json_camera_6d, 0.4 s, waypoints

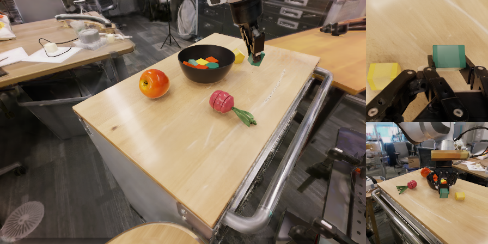R 215 -201 540, 41 63 66, 7 70 -71, 37. Camera 299, -3 -71 -70
{"arm": {"position": [0.215, -0.201, 0.540], "rotation": [0.911, -0.335, -0.240, 0.070, 0.701, -0.709], "gripper": 0.037}}

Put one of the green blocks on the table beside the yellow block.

{"arm": {"position": [0.211, -0.192, 0.560], "rotation": [0.911, -0.336, -0.239, 0.073, 0.702, -0.709], "gripper": 0.001}}
